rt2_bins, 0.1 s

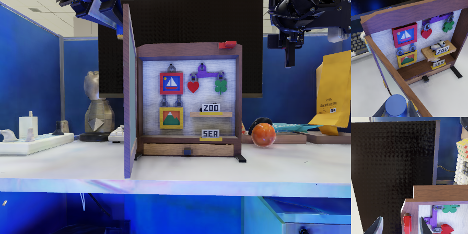R 438 -225 285, 100 -10 1, 1 0 -100, 32. L 406 91 291, 80 -42 -43, -47 -88 0, 16. Camera -39 -17 124, 100 0 -3, 0 -100 0

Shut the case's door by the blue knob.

0 128 127 128 128 128 128 165 132 111 128 129 128 122 255
